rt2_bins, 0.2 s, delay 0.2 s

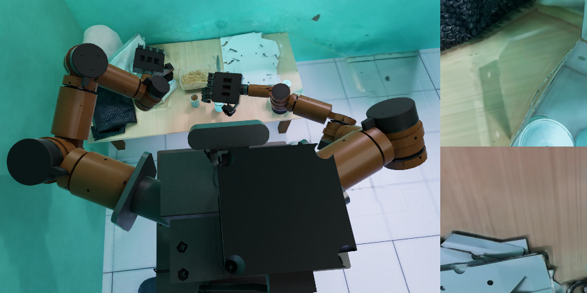R 432 -3 61, 18 -7 -98, -76 -64 -9, 65, tips -93 -70 152, -114 -139 156, -89 -156 152, -37 -90 42, -19 -109 34. L 607 272 82, -2 9 -100, 85 53 3, 27, tips -92 77 145, -102 121 144, -62 118 142, -37 91 42, -19 109 34. Camera -281 27 1224, 39 -2 -92, -8 -100 -2

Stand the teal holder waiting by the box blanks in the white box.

0 128 128 128 128 128 128 145 128 128 128 128 128 128 128 128 128 128 128 128 128 128 128 133 131 127 128 128 128 213 128 128 128 128 128 128 128 128 128 128 128 128 128 128 128
